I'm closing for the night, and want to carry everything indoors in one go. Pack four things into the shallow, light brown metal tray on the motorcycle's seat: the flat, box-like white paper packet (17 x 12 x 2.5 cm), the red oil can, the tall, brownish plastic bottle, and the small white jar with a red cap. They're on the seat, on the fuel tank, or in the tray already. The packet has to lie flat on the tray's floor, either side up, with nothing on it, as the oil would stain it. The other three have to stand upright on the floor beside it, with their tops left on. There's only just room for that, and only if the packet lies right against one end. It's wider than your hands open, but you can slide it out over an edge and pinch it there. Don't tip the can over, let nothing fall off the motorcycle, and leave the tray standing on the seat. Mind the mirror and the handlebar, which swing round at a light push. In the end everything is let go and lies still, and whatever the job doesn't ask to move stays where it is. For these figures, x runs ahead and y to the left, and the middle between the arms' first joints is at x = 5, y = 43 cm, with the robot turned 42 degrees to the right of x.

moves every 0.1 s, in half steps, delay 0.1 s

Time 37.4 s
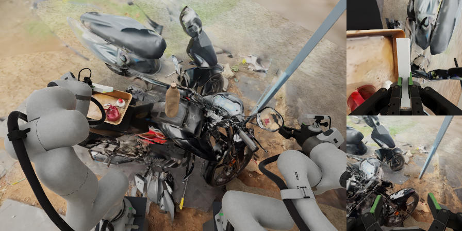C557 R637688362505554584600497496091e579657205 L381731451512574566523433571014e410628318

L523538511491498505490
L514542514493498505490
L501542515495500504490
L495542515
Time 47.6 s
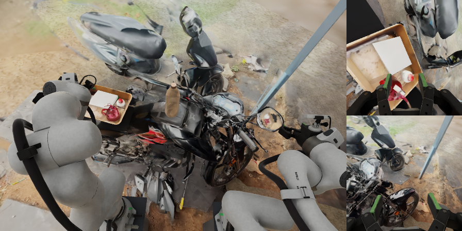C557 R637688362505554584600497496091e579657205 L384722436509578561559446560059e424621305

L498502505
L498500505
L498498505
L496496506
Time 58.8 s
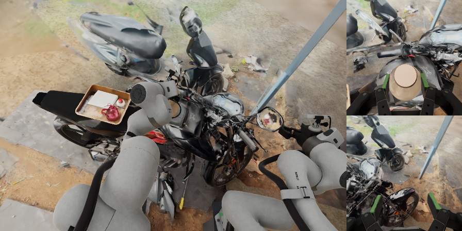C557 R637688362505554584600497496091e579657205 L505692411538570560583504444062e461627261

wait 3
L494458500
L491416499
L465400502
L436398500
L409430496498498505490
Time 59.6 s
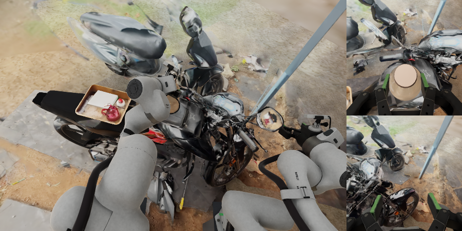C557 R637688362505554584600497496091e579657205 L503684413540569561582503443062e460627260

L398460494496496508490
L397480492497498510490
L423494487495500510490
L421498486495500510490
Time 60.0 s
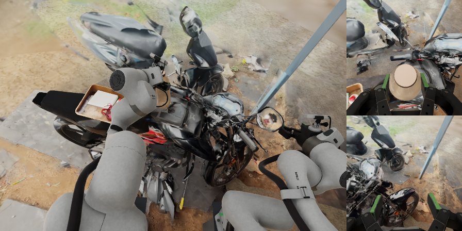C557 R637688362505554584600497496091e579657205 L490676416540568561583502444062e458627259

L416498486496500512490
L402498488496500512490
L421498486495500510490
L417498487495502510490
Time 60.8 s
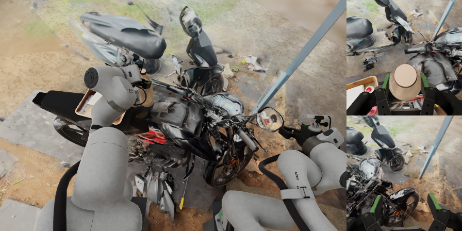C557 R637688362505554584600497496091e579657205 L467675417539568562583504444062e454625260

L414500497493502509490
L402500499493502509490
L419498499495502508490
L418496502494502506490
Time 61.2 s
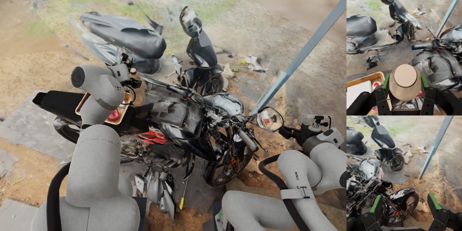C557 R637688362505554584600497496091e579657205 L456675418537569562583505445062e453624261

L416494503492504507490
L406490504492504507490
L423490504492504507490
L420490508494502506490
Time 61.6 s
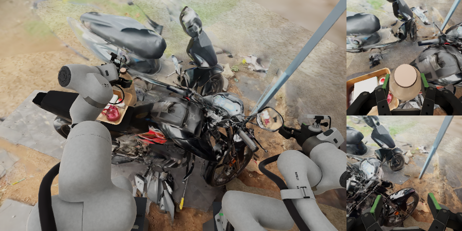C557 R637688362505554584600497496091e579657205 L444675419537569562583505445062e451623264

L418490508494502506490
L405490509494504506490
L425490506493504505490
L420492508491504505490
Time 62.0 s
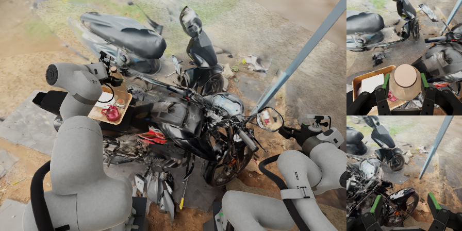C557 R637688362505554584600497496091e579657205 L433675420536569563584506445062e448621268

L416492509491504505490
L404492511492504507490
L424492506494504506490
L421494509493504505490
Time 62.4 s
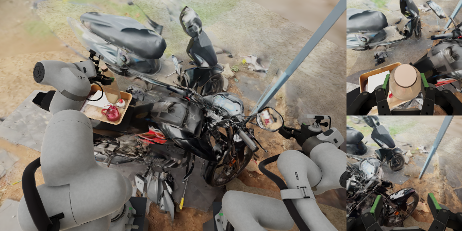C557 R637688362505554584600497496091e579657205 L422675423535569563584507445062e444620273

L419496510493504505490
L407496512491504505490
L424494508491504505490
L421494509491504505490
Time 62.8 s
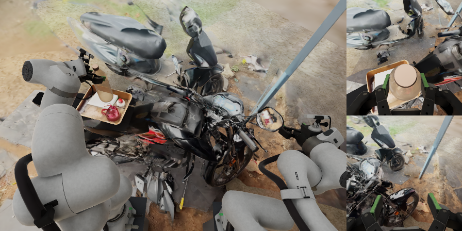C557 R637688362505554584600497496091e579657205 L411676425535570563584507446062e440619278

L417494511493504505490
L405496513493504505490
L424494506493504505490
L421500509491504505490
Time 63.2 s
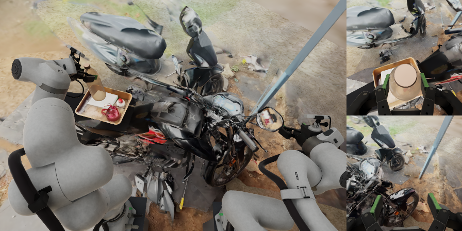C557 R637688362505554584600497496091e579657205 L400677428534570563584507446062e435618284

L419506510491506505490
L416506509491506505490
L418526508493506505490
L424546506493504505490
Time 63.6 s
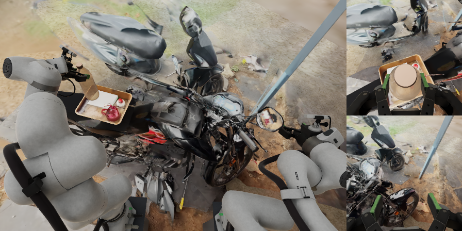C557 R637688362505554584600497496091e579657205 L389680431534570563584508446062e430618290

L441544502492504503490
L460554500494504502490
L470560498
L476562498
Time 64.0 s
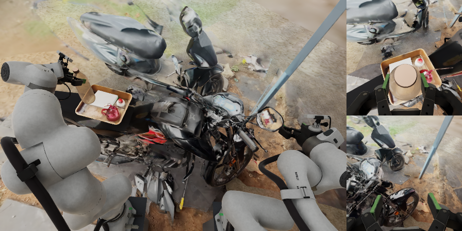C557 R637688362505554584600497496091e579657205 L382690432534572560583507444062e425619297

L484546497
L487540494
L491530493
L493524492
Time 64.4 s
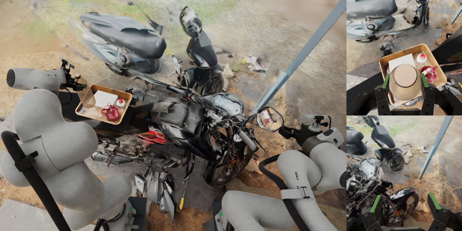C557 R637688362505554584600497496091e579657205 L379701433534573559582507443062e422620301

L495520491
L497516492
L498510494
L498506494
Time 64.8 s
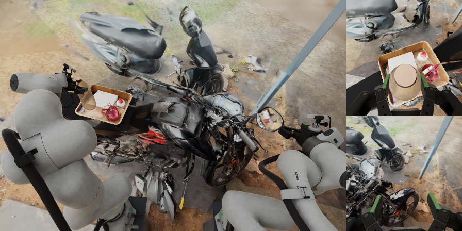C557 R637688362505554584600497496091e579657205 L379706433534573559582507443062e421621302

L499502496
L499502496
L499502496
L499498496
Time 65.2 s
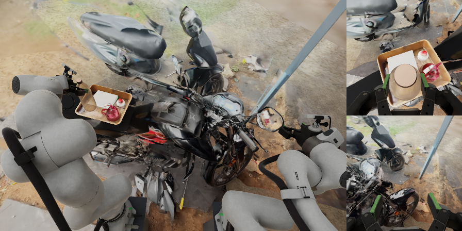C557 R637688362505554584600497496091e579657205 L378709433534573559582507443062e421621303

L501492496
L501488496
L501484496
L501484497
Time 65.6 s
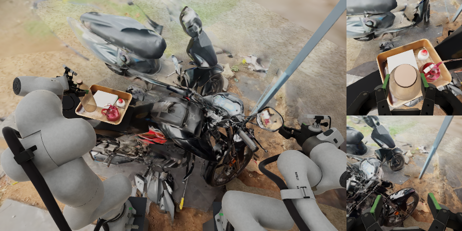C557 R637688362505554584600497496091e579657205 L378711433534573559582507443062e420621304

L501484497
L501484496
L501484496
L502484495
L502486495
L502490495
L502496495
L502502495
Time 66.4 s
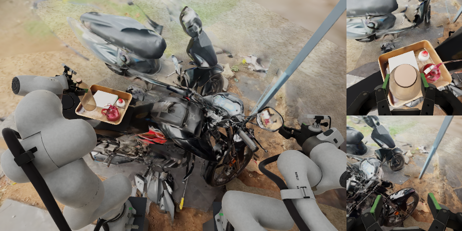C557 R637688362505554584600497496091e579657205 L378708433534572560582508444062e421621303

L502504495
L502504495
L502502495
hold
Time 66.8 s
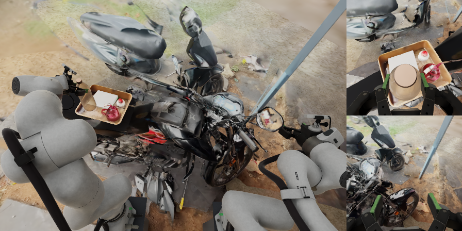C557 R637688362505554584600497496091e579657205 L378709433534573560582508444062e421621303

hold
hold
hold
hold
hold
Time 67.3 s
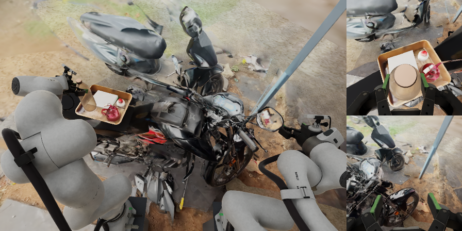C557 R637688362505554584600497496091e579657205 L378709432534572560582508444062e421621303

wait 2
L496516501
L492530501497498499490
L491544503
L489554506
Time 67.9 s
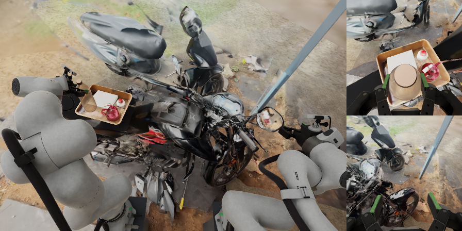C557 R637688362505554584600497496091e579657205 L379710431535573559582507444062e421621303

L487546511
L485550516
L483548517
L483548517
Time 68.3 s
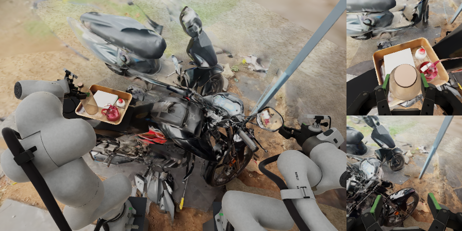C557 R637688362505554584600497496091e579657205 L379714430536573559583504444062e420621304

L483540517
L483536519
L483534519
L486532520502502506490
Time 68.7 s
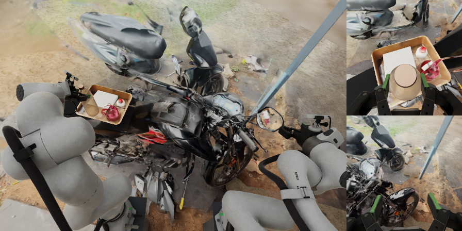C557 R637688362505554584600497496091e579657205 L379718430536573559583504444062e419622305

L486534520502502506490
L486536520502502506490
L486536520502502506490
L486532520502502506490
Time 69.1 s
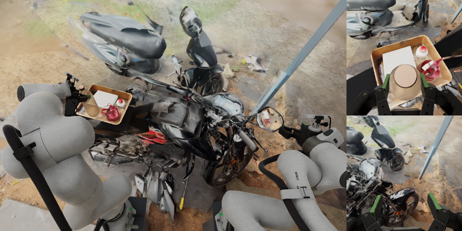C557 R637688362505554584600497496091e579657205 L379720430536572559583504444062e418622306

L485528518502500506490
L485524518502500506490
L485522518502500506490
L485520518503502508490
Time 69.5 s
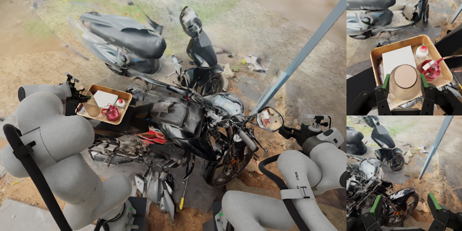C557 R637688362505554584600497496091e579657205 L379721431537572559583503444062e418622307

L485520518503502508490
L489518517500502506490
L493512515
L495504515
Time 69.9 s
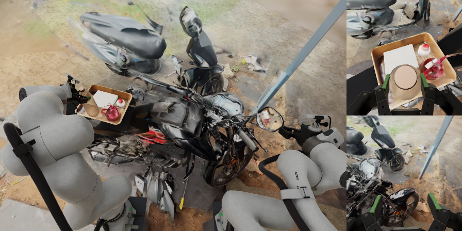C557 R637688362505554584600497496091e579657205 L377723431535573559583506444062e417623308

L495502510
L496502506
hold
hold
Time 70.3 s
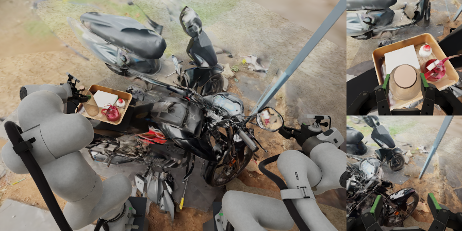C557 R637688362505554584600497496091e579657205 L377723433535573559582506444062e417623309

L497502497
L499502496
L499502496
L499502496
L497502497
L497502497
L497502497
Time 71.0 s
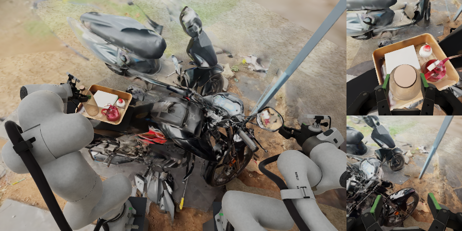C557 R637688362505554584600497496091e579657205 L377723433535573559582506444062e417623310

L497502497500500500530
L497502497500500500530
L499502496500500500530
L501502496500500500523
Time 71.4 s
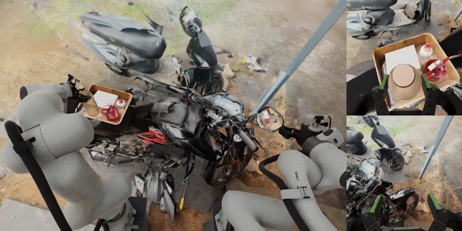C557 R637688362505554584600497496091e579657205 L376724433534573559583507444075e416623310

L508498497499502498509
L508494499
L508492499
L508492499
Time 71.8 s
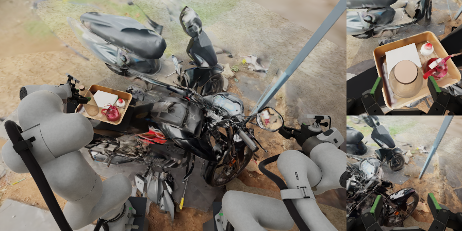C557 R637688362505554584600497496091e579657205 L376725433534573559583507444091e416624310

L508492499
L508492499
L506494498
L506494498
L483472464
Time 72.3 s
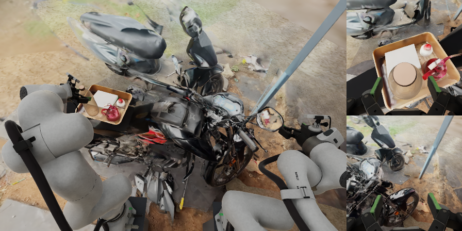C557 R637688362505554584600497496091e579657205 L376724433535573559582506443091e416623310

L462448429
L442424398
L434412375
L439410365
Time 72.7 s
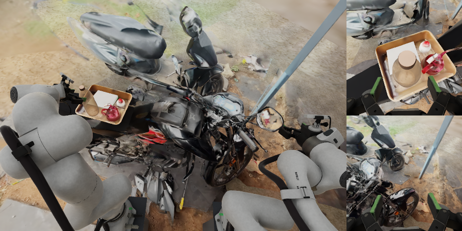C557 R637688362505554584600497496091e579657205 L370718426536573558581507442091e417622305

L446416362
L471444402
L491472439
L507494472
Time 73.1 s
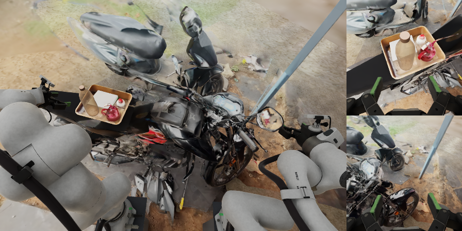C557 R637688362505554584600497496091e579657205 L361705410535573559581507442091e421619295

L511508490
L510508492
L508506493
L506504494
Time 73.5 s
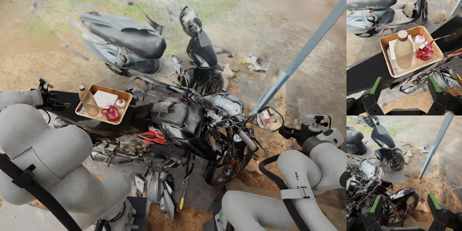C557 R637688362505554584600497496091e579657205 L361705408536573559582506443091e422619293

L502500495
L501498496
L499496498
hold
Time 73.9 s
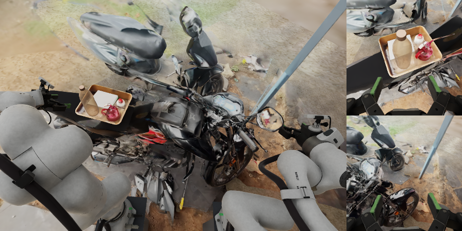C557 R637688362505554584600497496091e579657205 L362706407536573558582505443091e422619293

hold
hold
L496502501
L496502501
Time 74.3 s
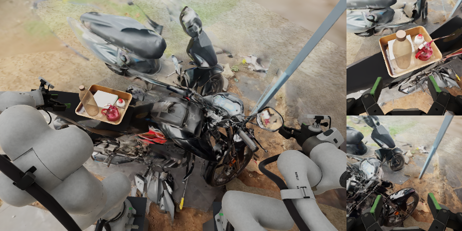C557 R637688362505554584600497496091e579657205 L362705407535573559582506443091e423619293

hold
hold
hold
hold
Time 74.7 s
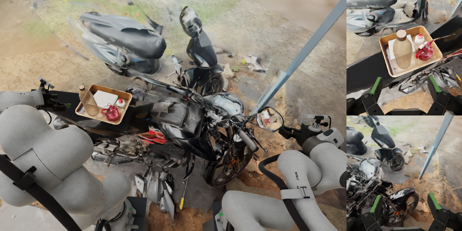C557 R637688362505554584600497496091e579657205 L362705407535573559582506444091e423619293

hold
hold
hold
hold
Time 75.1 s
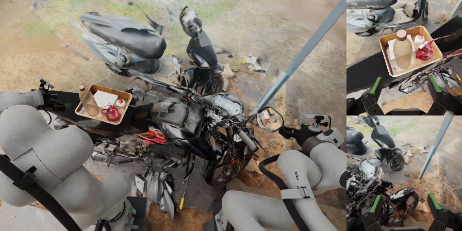C557 R637688362505554584600497496091e579657205 L362705407535573559582506444091e423619293

hold
hold
hold
hold
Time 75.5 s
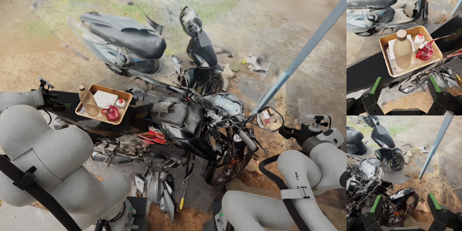C557 R637688362505554584600497496091e579657205 L362705407535573559582506444091e423619293

done
